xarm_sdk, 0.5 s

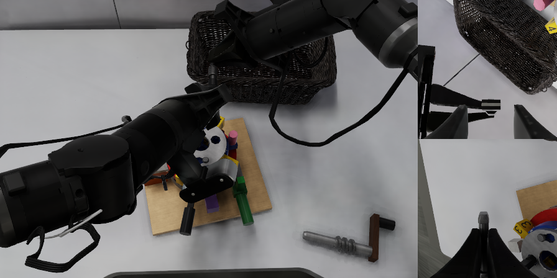R 389 -12 247, 20 70 -68, -10 -68 -73, 6. L 295 8 263, 73 -43 -53, -6 74 -67, 30. Camera -9 9 698, 50 -1 -87, -1 -100 1
right.set_servo_cartesian([388.7, -11.6, 247.3, -133.1, -4.0, -12.4])
right.set_gripper_position(53)
left.set_servo_cartesian([294.7, 7.6, 262.5, -128.1, 31.1, -142.2])
left.set_gripper_position(255)

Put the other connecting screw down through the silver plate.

right.set_servo_cartesian([388.7, -11.6, 248.1, -133.1, -4.0, -12.4])
right.set_gripper_position(0)
left.set_servo_cartesian([310.3, -1.6, 251.8, -127.8, 31.2, -142.1])
left.set_gripper_position(265)
